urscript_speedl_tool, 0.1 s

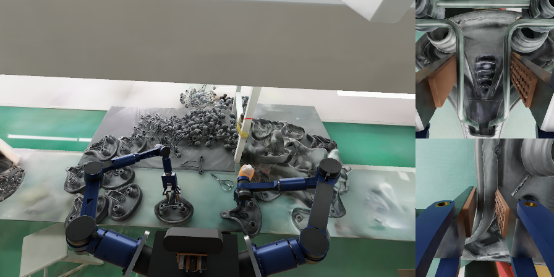R 239 1156 361, 11 99 -7, 76 -12 -63, 18. L -193 1120 376, 11 80 -59, -99 11 -3, 48. Camera 1224, 2 79 62, 100 -3 0

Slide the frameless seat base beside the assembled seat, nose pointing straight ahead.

speedl(in_tool([0.000, 0.000, 0.000, 0.00, 0.00, 0.00]), a=5) # right
rq_move(255) # right
speedl(in_tool([-0.022, 0.003, 0.012, 0.01, -0.18, 0.03]), a=5) # left
rq_move(244) # left
